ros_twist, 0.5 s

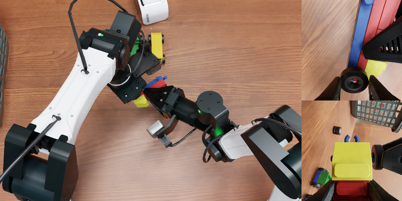R 326 39 112, 53 82 -19, 1 22 98, 31. L 318 83 144, 0 -22 -98, -77 -63 14, 27. Camera 24 60 916, 33 -3 -94, -4 -100 2

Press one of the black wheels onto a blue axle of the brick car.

right_twist: {linear: {x: 0.000, y: -0.001, z: -0.002}, angular: {x: 0.00, y: 0.00, z: 0.00}}
right_gripper: {position: 0.000}
left_twist: {linear: {x: 0.000, y: 0.000, z: 0.003}, angular: {x: -0.01, y: 0.00, z: 0.00}}
left_gripper: {position: 0.024}
